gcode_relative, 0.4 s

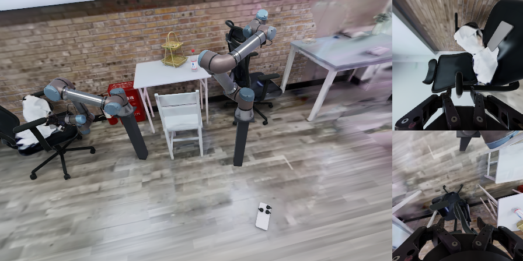R 377 -601 1092, 50 -1 -87, 0 100 -1, 88. L -222 1145 709, -12 99 -2, -1 -2 -100, 53. Camera -1279 -377 1671, 72 15 -68, 14 -99 -7

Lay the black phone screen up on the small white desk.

T2 G91 G1 X74.4 Y50.8 Z-8.7 A-18.8 B11.2 C-8.3 S52.9
